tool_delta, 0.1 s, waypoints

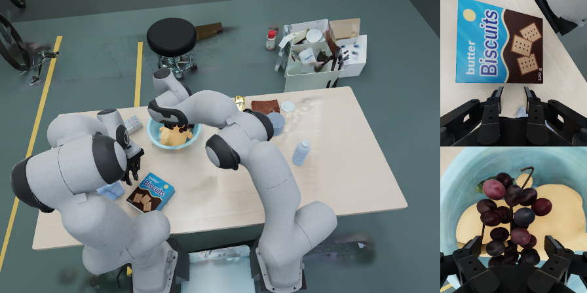R -241 1094 755, 0 100 0, -41 0 -91, 85. L -403 1077 442, 8 89 -44, -52 -34 -78, 28. Camera 1176, -2 87 49, 100 2 0

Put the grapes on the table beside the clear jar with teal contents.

R499499504500500500500 L500500500500500500499
